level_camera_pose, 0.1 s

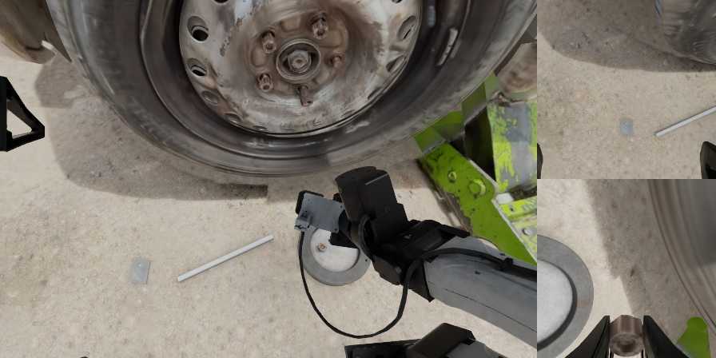R 159 511 239, -6 77 64, 15 -63 76, 21. L -298 244 198, -1 88 48, 100 -1 5, 98. Camera 699, 3 86 51, 100 -4 0
R540628310494577564515437576021 L426561300499588548600499505098

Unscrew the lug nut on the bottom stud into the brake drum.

R542643306492590542531462587000
